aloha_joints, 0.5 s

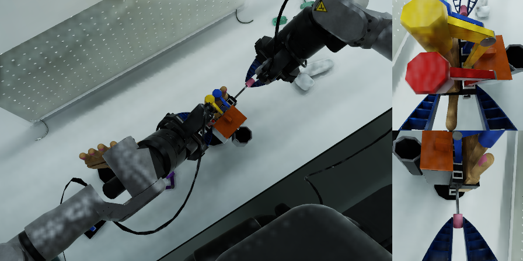R joints -35 -70 33 -81 72 -71 -14, 379 -275 154, 4 56 -83, 95 24 20, 15. L joints -68 41 -78 -106 -124 -39 -101, 351 -101 150, 18 -64 -75, -97 -24 -3, 54. Camera 189 9 1055, 17 -10 -98, -53 -85 0
[-1.193, 0.724, -1.365, -1.844, -2.172, -0.674, -1.755, 0.52, -0.604, -1.226, 0.579, -1.419, 1.264, -1.234, -0.237, 0.15]

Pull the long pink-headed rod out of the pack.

[-1.193, 0.724, -1.365, -1.844, -2.172, -0.678, -1.755, 0.44, -0.622, -1.224, 0.572, -1.318, 1.258, -1.271, -0.311, 0.00]
